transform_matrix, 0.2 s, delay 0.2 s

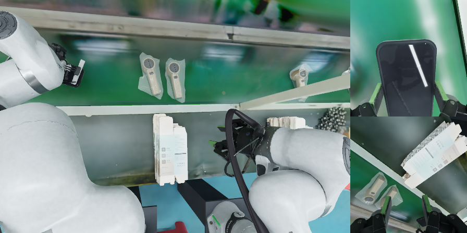R 393 -62 268, 5 28 -96, -79 60 13, 51. L 620 465 43, -3 -4 -100, -96 28 2, 79. Camera 431 219 854, 4 -23 -97, 1 -97 23
right matrix: -0.612 -0.789 0.055 0.393 -0.749 0.600 0.281 -0.062 -0.255 0.131 -0.958 0.268; gripper: 0.051
left matrix: -0.278 -0.960 -0.032 0.620 -0.959 0.279 -0.042 0.465 0.049 0.019 -0.999 0.043; gripper: 0.079

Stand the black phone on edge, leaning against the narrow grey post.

right matrix: -0.652 -0.753 -0.087 0.431 -0.731 0.595 0.333 -0.030 -0.199 0.281 -0.939 0.271; gripper: 0.052
left matrix: -0.003 -1.000 -0.029 0.611 -0.983 0.009 -0.181 0.411 0.181 0.028 -0.983 0.090; gripper: 0.040
